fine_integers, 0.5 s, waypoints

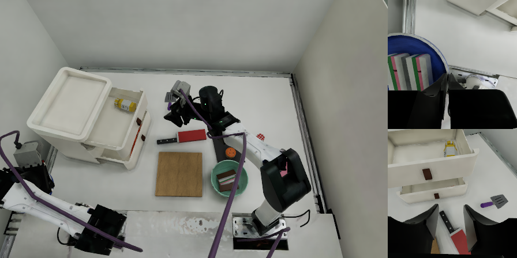R 365 44 240, 35 90 -27, 93 -36 -1, 40. L 95 415 213, 52 12 -84, 22 -98 0, 4. Camera -89 -42 963, 47 0 -88, 3 -100 2
36525,4433,23959,-17129,-11617,-12895,3970,9468,41519,21305,-29433,-3314,-8572,362

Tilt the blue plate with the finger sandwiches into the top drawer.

36523,4434,23949,-17145,-11617,-12870,4026,14503,38395,32502,-29631,-1677,-9368,0
